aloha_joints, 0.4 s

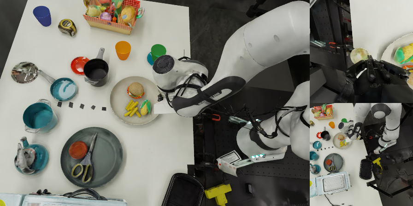R joints -15 16 -3 -144 -10 143 80, 352 -137 87, -32 -2 -95, 95 1 -32, 3. Camera 548 233 963, -11 -38 -92, -99 -6 15
[-0.264, 0.274, -0.054, -2.512, -0.176, 2.487, 1.401, 0.04]

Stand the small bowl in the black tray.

[-0.148, 0.097, 0.073, -2.665, 0.142, 2.468, 1.778, 0.00]
